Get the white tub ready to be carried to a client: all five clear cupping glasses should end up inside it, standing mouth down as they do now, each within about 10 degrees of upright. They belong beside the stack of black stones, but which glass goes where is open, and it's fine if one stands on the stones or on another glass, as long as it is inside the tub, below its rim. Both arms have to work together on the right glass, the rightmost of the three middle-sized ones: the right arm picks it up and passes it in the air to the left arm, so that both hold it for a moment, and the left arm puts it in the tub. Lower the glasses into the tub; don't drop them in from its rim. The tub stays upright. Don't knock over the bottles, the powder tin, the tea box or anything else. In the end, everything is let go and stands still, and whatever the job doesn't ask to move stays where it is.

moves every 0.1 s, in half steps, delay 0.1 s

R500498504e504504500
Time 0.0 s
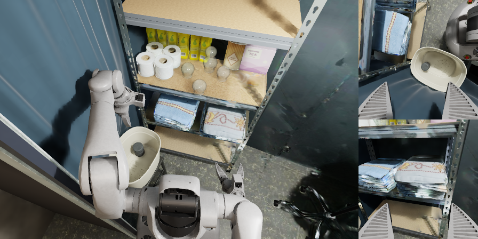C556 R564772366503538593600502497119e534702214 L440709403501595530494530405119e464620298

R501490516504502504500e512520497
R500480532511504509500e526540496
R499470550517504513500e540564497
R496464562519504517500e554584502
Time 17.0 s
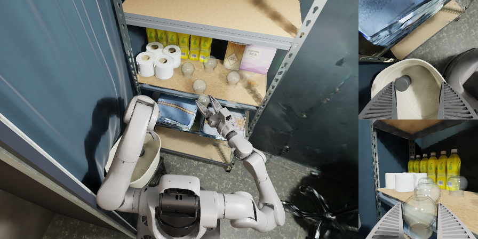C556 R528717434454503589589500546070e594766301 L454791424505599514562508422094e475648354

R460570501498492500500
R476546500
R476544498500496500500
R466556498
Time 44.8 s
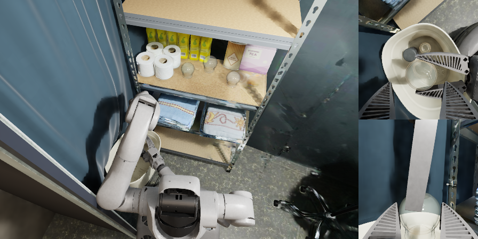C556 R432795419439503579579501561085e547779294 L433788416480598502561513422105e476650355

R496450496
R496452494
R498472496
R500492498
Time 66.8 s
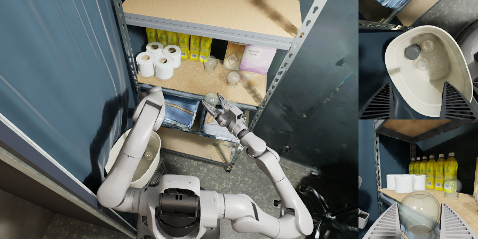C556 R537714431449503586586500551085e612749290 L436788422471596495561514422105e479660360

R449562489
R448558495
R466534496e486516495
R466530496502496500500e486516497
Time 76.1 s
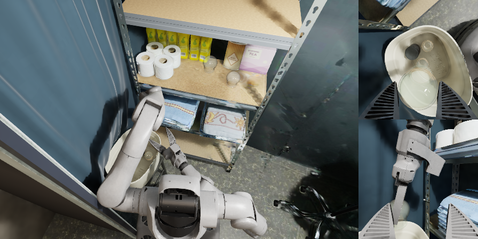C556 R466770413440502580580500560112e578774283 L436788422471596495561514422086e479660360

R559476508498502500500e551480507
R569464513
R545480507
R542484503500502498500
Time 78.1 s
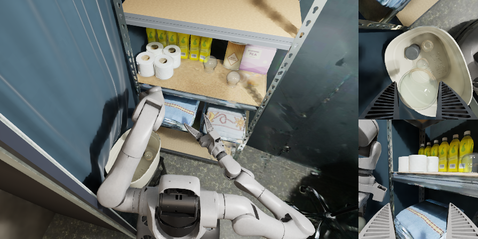C556 R518743419451502587587500549112e612746275 L436788422471596495561514422086e479660360

R554474498498506500500
R562478496496506500500
R540494495
R542492495496504500500
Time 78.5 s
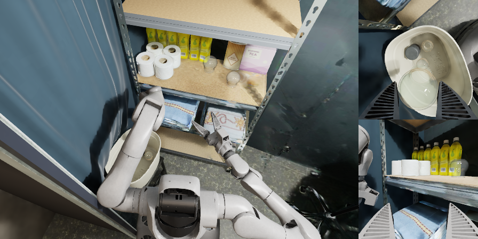C556 R529737419454502589589500546112e612743270 L436788422471596495561514422086e479660360

R556476498500508500500
R566474498498510502500
R542486497498506502500
R542484495498506500500
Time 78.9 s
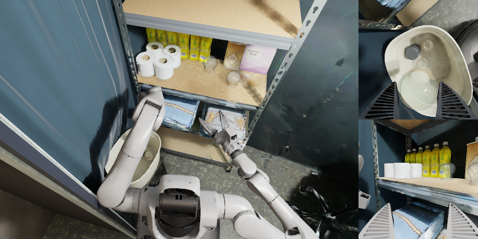C556 R539732419458503591591500542112e611742264 L436788422471596495561514422086e479660360

R556472496500508500500
R566470496498510500500
R544484497498506500500
R542484495498506500500
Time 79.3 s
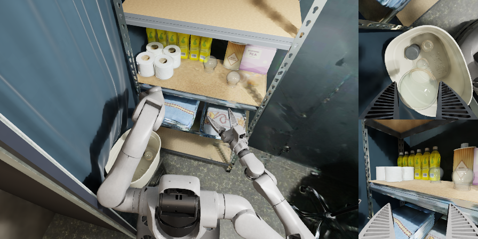C556 R549727419463503593593500537112e609742260 L436788422471596495561514422086e479660360

R558472496500510500500
R566468496500510500500
R542480495498506502500
R546482497498508502500e492508495
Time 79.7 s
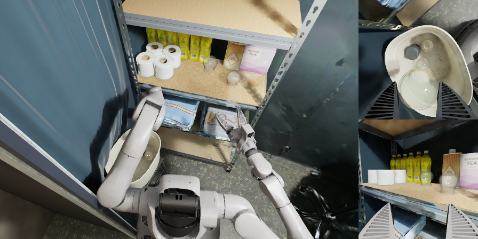C556 R559721418468503595595500532112e608741257 L436788422471596495561514422086e479660360

R558472496500510500500e492508495
R568462495502510500500
R544474497500506500500
R545476509500508500500
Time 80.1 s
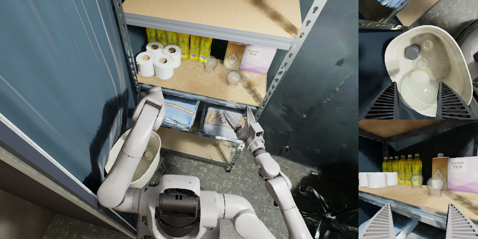C556 R570716417474503597597500526112e607742256 L436788422471596495561514422086e479660360

R555470516500510500500
R563462520500510500500
R539474544500506500500
R514484565
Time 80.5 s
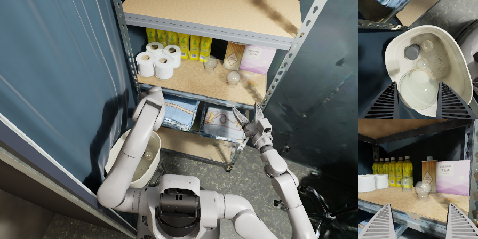C556 R581711421480504598598501520112e610740260 L436788422471596495561514422086e479660360

R497486576502502500500e536490584
R497482548e520498557
R491480545
R489492551
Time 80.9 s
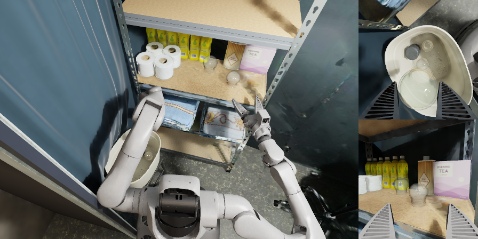C556 R581711432482504598598501518112e615739271 L436788422471596495561514422086e479660360

R487490553
R491488543
R494488532
R496488526
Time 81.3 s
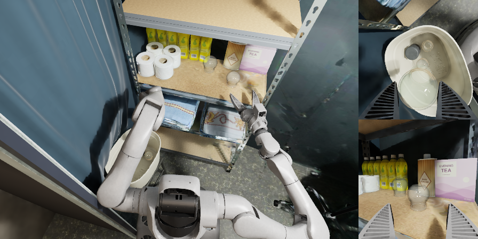C556 R580711441482504598598501518112e619735279 L436788422471596495561514422086e479660360

R495490522
R495492518
R497492516
R497492512e499508518
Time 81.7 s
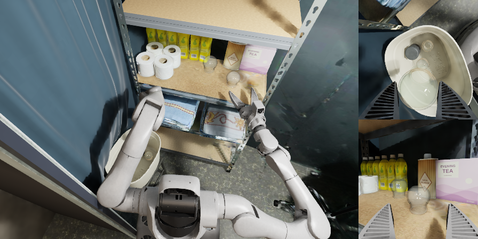C556 R579711445482504598598501518112e620733283 L436788422471596495561514422086e479660360

R497492512e497512518
R501488512
R503490512
R501494510
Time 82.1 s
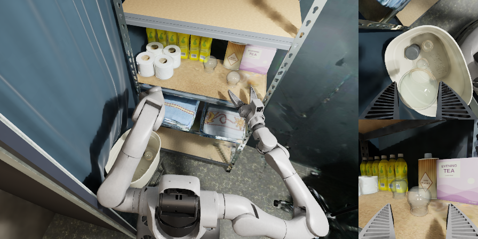C556 R578711447482504598598501518112e620734286 L436788422471596495561514422086e479660360

R500492506
R502492502
R502492502
R502492502
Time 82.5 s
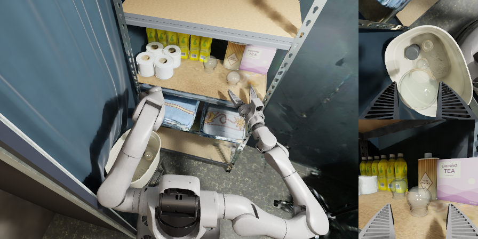C556 R578711448482503598598501518112e620733287 L436788422471596495561514422086e479660360

R500494500
hold
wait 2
L492510501500502502500e498504504
L470536500498508504500e495514512
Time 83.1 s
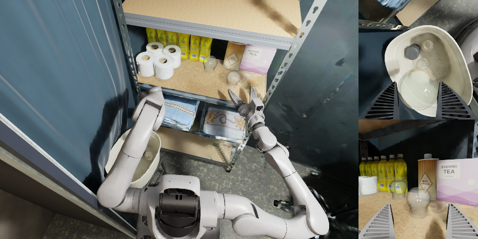C556 R578711448482503598598501518112e620733287 L436788422471596495561514422086e479660360

L441576492497516508500e488530527
L421614481497522510500e482546537
L415642464495526508500e479560544
L420660445494528504500e475572546
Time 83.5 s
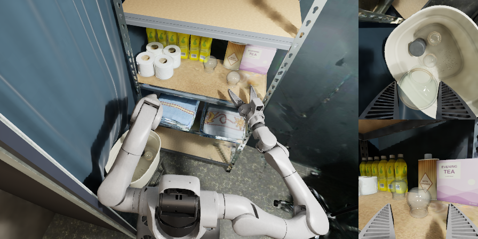C556 R578711448482503598598501518112e620733287 L423803422465594499550518415086e477666365

L433670424494528500500e473580546
L447668403494526496500e471584542
L462656388493520492500e470586536
L478634381495514490500e474580528
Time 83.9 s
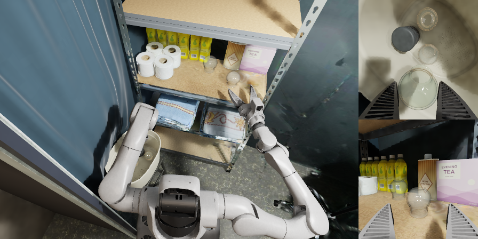C556 R578711448482503598598501518112e620733287 L410834410465593505532517407085e471680373

L491608388497510490500e477570520
L496578406497506490500e481556513
L498548436498504494500e488536507
L500522468e494518502
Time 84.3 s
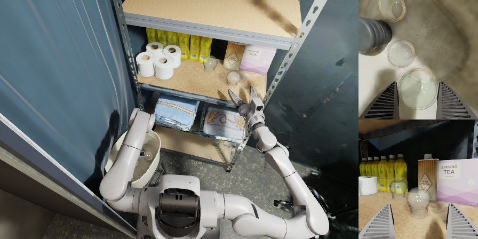C556 R578711448482503598598501518112e620733287 L408852392471595507527515405085e467692377

L501508488
L504504496
L504502496
L504502496
hold
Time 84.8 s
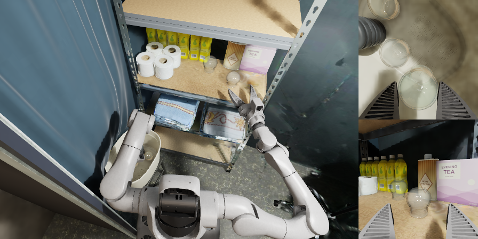C556 R578711448482503598598501518112e620733287 L407854390471596507527515405085e467694377

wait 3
R499502512 L498510500
R496504524 L494518500
R494508530 L492520503
R492506531 L488520505
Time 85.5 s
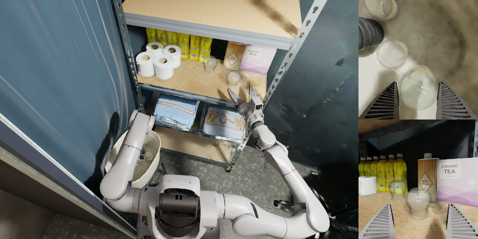C556 R578711451482503598598501518112e621732289 L408856389471596506526514405085e466696377

R492506531e500504532 L488520505
R494504530e498512534 L490520503
R498488530 L490520503
R501488522 L492514503
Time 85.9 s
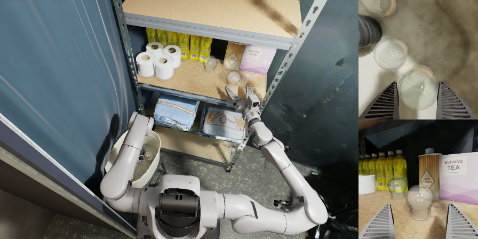C556 R576714457482504598598502518112e621731294 L406860390471596506526514405085e465700378

R497494522 L492514503
R496502526e494518530 L490516505
R496498526e488532535 L490518503
R500480526 L492518501
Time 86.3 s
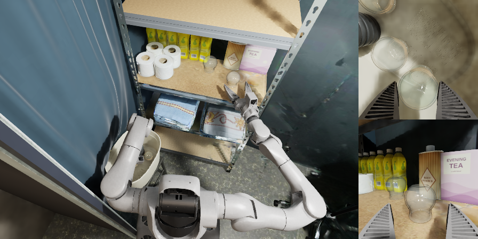C556 R575715461482504598598502518112e621731299 L405863391471596507526515405085e464703378

R502486524 L492516501
R501492520e486528529 L492512501
R499492518e480540529 L492510501
R497500516 L492510501
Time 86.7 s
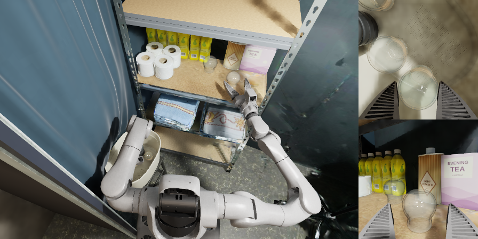C556 R575713465482503598598501518112e620735304 L404866391471596507526515405085e463706378

R499500516 L492510501
R499502514 L494508500
R499502512e485522519 L494508500
R499502512e483526519 L494506500
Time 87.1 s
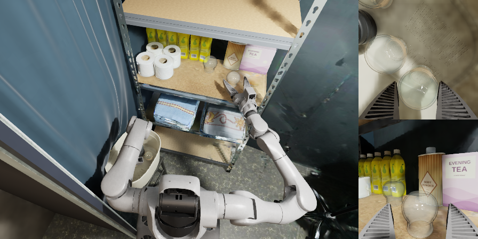C556 R574713468482503598598501518112e618738308 L403868391471596507526515405085e463708378

R499506510 L494504500
R499506508 L494504500
R499508508 L494504500
R499508508 L496504500
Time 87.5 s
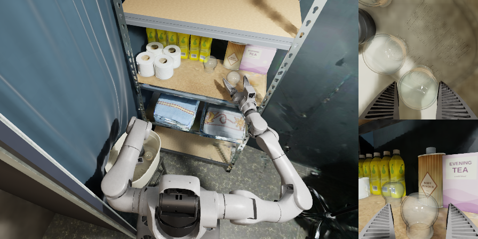C556 R574713469482502598598502518112e616741310 L403869391471596507526515405085e462709378

R499506508 L496504500
R498506506 L494504500
R500506506 L494502500
R500508506 L494502500
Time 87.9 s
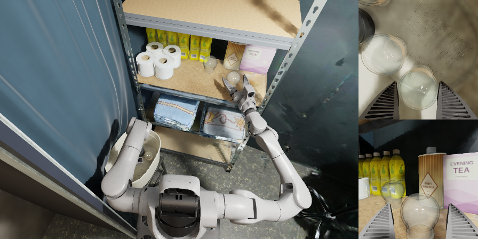C556 R574712471482502598598502518112e615741312 L403870391471596507526514405085e462710378

R498510506e493510509 L494502500
R498508506e493510509 L494502500
R498508506 L496502502
R500508506 L496504502
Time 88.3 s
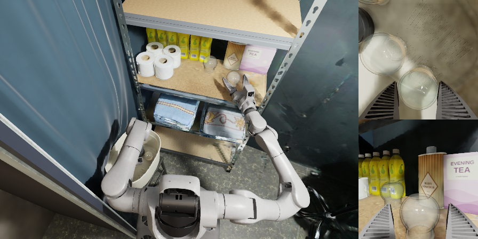C556 R574712472482502598598502518112e614742313 L403871391472596507526514405085e462711378

R498510506 L494502500
R498508506 L492502499
R498508506 L494502500
R500508506 L494502500
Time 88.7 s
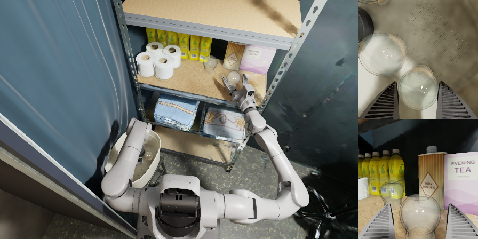C556 R573712472482502598598502518112e614743314 L402871391472596507526514405085e462711378

R500508504 L494500500
R500508502 L494498500
R500510500 L496498500
R500510500 L496498500
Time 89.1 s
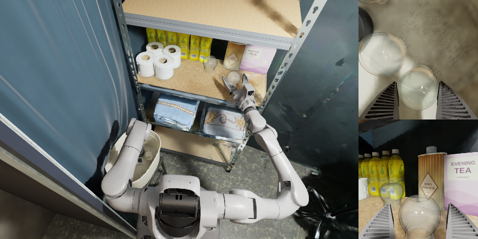C556 R573712473482502598598501518112e614743314 L402872391472596507526514405085e461712378

R500508500
R500508500
R500504500
hold
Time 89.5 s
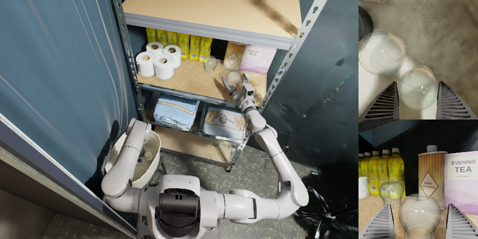C556 R573713473482503598598501518112e614743314 L402871391471596506526514405085e461712378

hold
hold
R500504500500500498495 L500500502500498500521
R500504500500500498495 L500502500500498500521
R500502500500500500492 L500500500500500500514
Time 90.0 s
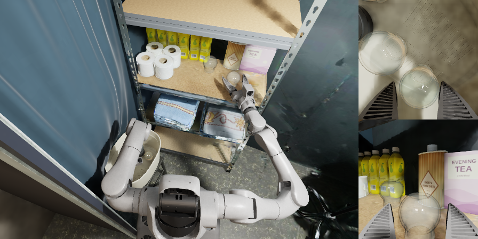C556 R573714473482503598598500518108e614743314 L402871391471596506527514405097e461712378

R500500500500500500492
R500500500500500500492 L502490500
R500500500500500500492 L502480500
R500500500500500500492 L502476502
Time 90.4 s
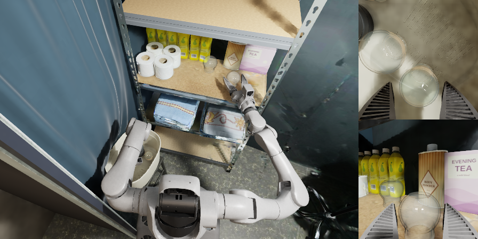C556 R573714473482503598598500518095e614743314 L401870391471596506527514405105e461711378

R500500500500500500492 L502480504
R500496500500500500492 L502482506
R500494500500500500492 L502482504
R500492500500500500492 L502484504
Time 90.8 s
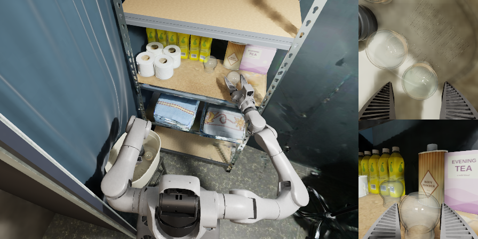C556 R573714473482503598598500518085e614743314 L401866391471596506527514405105e462707378

R500490500500500500495 L502486504
R500488500500500500495 L502486504
R500486500500500502506 L502488504
R500486500 L502490504
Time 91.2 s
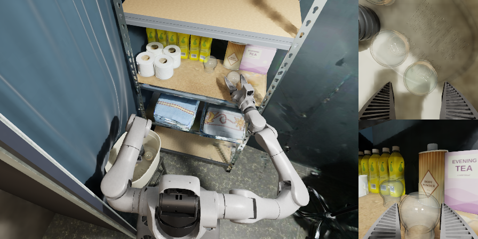C556 R573714473482504598598500518085e614742315 L401864391471596506527514405105e462704378

R500474500 L502484502
R502462500 L502474502
R502456500 L502470504
R502466500 L502482504
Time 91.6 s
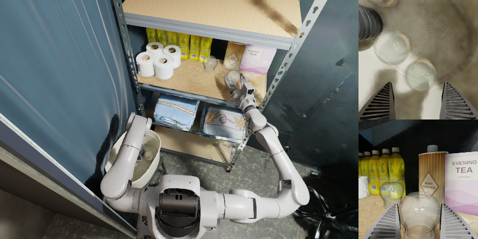C556 R573711473482505598598501518085e614741316 L402860391471596506527514405105e463701379

R500478500 L502494502
R500484500
R500486498
R500488498
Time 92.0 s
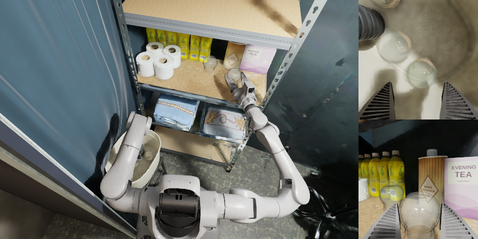C556 R573709473482504598598501518085e615740317 L402859391471596506527514405105e463699379

R500488498
R500492500
R500494500
R500496500
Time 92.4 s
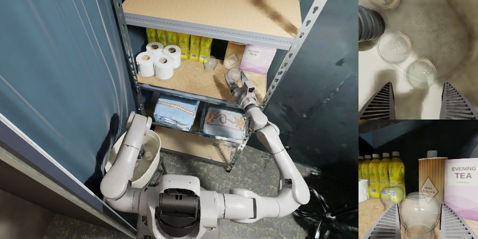C556 R573708473482504598598501518085e615740317 L402859391471596506527514405105e463699378

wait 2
L503494508e500494500
L510480523500496498500e504480500
L523458545500490498500e510460495
L537434570500486498500e516442493
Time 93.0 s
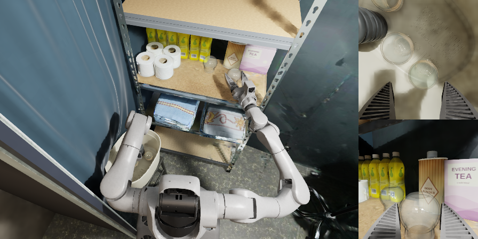C556 R573708473482504598598501518085e615740317 L403856394472596505529513405105e464696378

L556412584502484496500e521426487
L570392594501480492500e523416480
L588376592501478488500e524410472
L606362587503476484500e526406466
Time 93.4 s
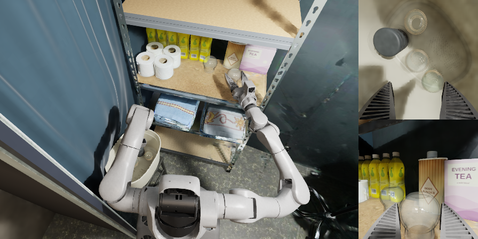C556 R573708473482504598598501518085e615740317 L415839408476597500541511409105e467683375

L621352576503478480500e525408458
L629346564500480476500e523412454
L632348551500482474500e521422453
L627360538500484474500e519432453
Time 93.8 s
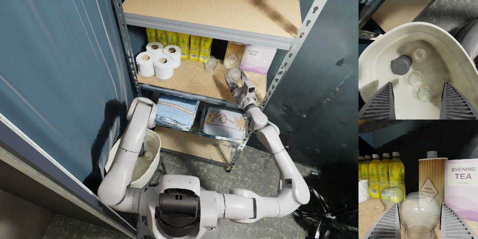C556 R573708473482504598598501518085e615740317 L439811420491600497555502417105e472666368

L614378524501488478500e517446457
L589406514501492482500e514460465
L557440508501496488500e509474477
L526474502e503488490
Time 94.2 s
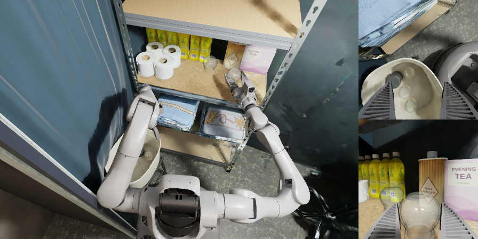C556 R573708473482504598598501518085e615740317 L458790424505600497561494421105e475656361

L512492499
L508500497
L508500495
L508500495
L508500495
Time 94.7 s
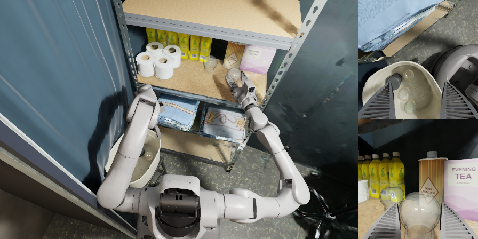C556 R573708473482504598598501518085e615740317 L460788425507600497561494421105e475655360

L504500498
hold
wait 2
R506500474
R511500447500498500500
